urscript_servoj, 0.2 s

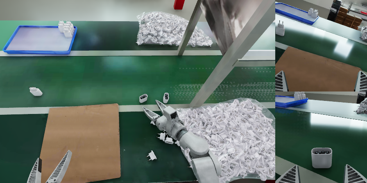R joints -77 -18 0 -114 8 -40 25, 620 -148 52, 79 42 -44, 47 -88 0, 74. L joints 141 -17 -9 -166 -16 31 -10, 356 259 166, 92 0 -38, 13 -95 30, 119. Camera 246 -31 810, 52 -6 -85, -5 -100 4
servoj([-1.3477, -0.3222, -0.0071, -1.9941, 0.1391, -0.6996, 0.4370]) # right
rq_move(97) # right
servoj([2.4556, -0.2904, -0.1505, -2.9015, -0.2787, 0.5390, -0.1756]) # left
rq_move(2) # left

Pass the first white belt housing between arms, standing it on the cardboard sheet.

servoj([-1.3114, -0.3156, -0.0288, -1.9513, 0.1297, -0.6842, 0.4304]) # right
rq_move(96) # right
rq_move(3) # left
